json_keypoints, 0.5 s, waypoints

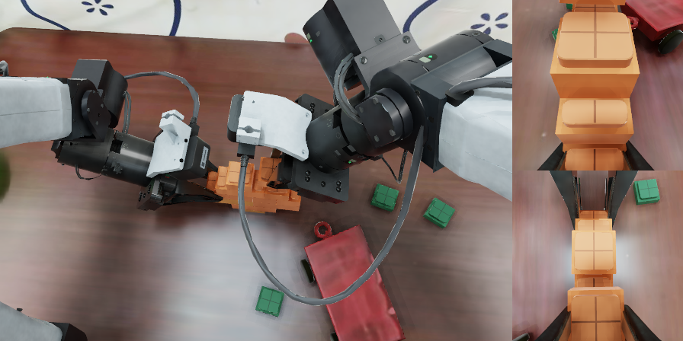R 239 3 125, 4 53 -85, 100 -5 1, 30. L 243 88 55, -5 -84 -54, -100 5 2, 29. Camera 54 4 566, 39 5 -92, 6 -100 -3
{"right": {"points": [234.9, -60.3, 226.5, 214.2, 4.3, 124.4, 264.5, 1.7, 124.9]}, "left": {"points": [249.7, 189.3, 119.6, 218.6, 89.7, 55.4, 267.8, 87.2, 54.4]}}

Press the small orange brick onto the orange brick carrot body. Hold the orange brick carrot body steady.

{"right": {"points": [234.4, -54.1, 213.5, 228.4, 8.4, 110.7, 248.4, 7.1, 110.7]}, "left": {"points": [249.7, 189.4, 119.6, 233.2, 89.1, 55.1, 253.1, 88.0, 54.6]}}
